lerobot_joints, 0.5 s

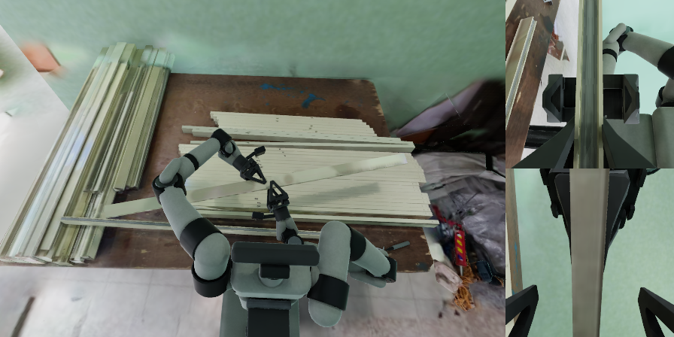R joints -6 54 -75 -140 -84 53 18, 347 -12 272, 90 36 24, -24 -6 97, 79. L joints -68 34 -66 -77 63 66 -90, 362 20 278, -58 -79 -22, -27 -7 96, 18. Camera -149 43 1185, 53 2 -85, 4 -100 0
{"right_j1.pos": -5.9, "right_j2.pos": 54.2, "right_j3.pos": -75.1, "right_j4.pos": -140.4, "right_j5.pos": -83.6, "right_j6.pos": 52.9, "right_j7.pos": 18.1, "right_grip.pos": 88, "left_j1.pos": -67.9, "left_j2.pos": 34.5, "left_j3.pos": -66.2, "left_j4.pos": -77.1, "left_j5.pos": 63.1, "left_j6.pos": 65.8, "left_j7.pos": -90.3, "left_grip.pos": 19}

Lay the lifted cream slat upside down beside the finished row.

{"right_j1.pos": -5.9, "right_j2.pos": 54.2, "right_j3.pos": -75.1, "right_j4.pos": -140.4, "right_j5.pos": -83.6, "right_j6.pos": 52.9, "right_j7.pos": 18.1, "right_grip.pos": 88, "left_j1.pos": -66.8, "left_j2.pos": 35.0, "left_j3.pos": -65.9, "left_j4.pos": -78.1, "left_j5.pos": 63.5, "left_j6.pos": 67.1, "left_j7.pos": -90.5, "left_grip.pos": 0}
